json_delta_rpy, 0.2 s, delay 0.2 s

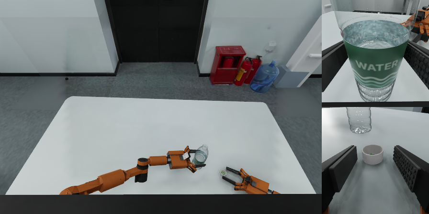R 339 -357 17, 55 79 -26, 82 -58 -1, 51. L 395 -220 88, 17 -94 -29, -98 -18 1, 70. Base. Camera 56 0 889, 66 0 -75, 0 -100 0

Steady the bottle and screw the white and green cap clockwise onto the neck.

{"right": {"position": {"x": 1.6, "y": 2.5, "z": -1.8}, "rotation": {"roll": 0.1, "pitch": -0.3, "yaw": 0.2}, "grip": 0.73}, "left": {"grip": 1.00}}
